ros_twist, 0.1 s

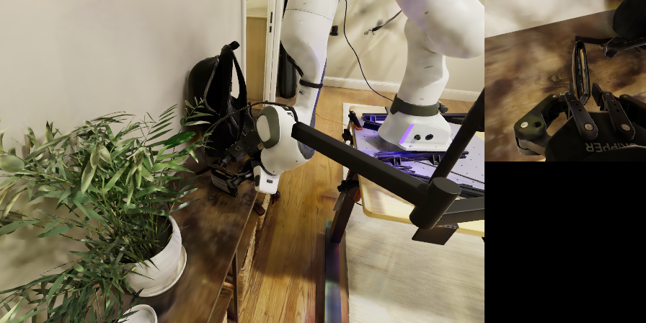R 536 250 80, 64 -25 -72, -37 -93 0, 34. Camera 340 848 656, 20 -76 -62, -97 -26 0

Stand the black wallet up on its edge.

twist: {linear: {x: 0.000, y: 0.000, z: 0.000}, angular: {x: 0.00, y: 0.00, z: 0.00}}
gripper: {position: 0.035}
